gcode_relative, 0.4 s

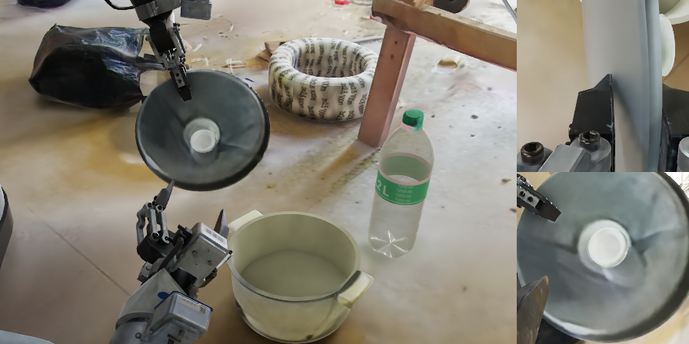R 367 -98 265, 28 95 10, 79 -17 -59, 75. L 368 87 311, 27 -29 -92, -9 -96 27, 14. Camera 359 -701 721, 12 81 -57, 99 -14 0

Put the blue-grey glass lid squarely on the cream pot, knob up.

T1 G91 G1 X2.8 Y10.9 Z2.1 A1.7 B2.0 C0.8 S74.9
T2 G91 G1 X-2.5 Y-51.2 Z3.7 A-5.1 B6.2 C2.7 S0.0
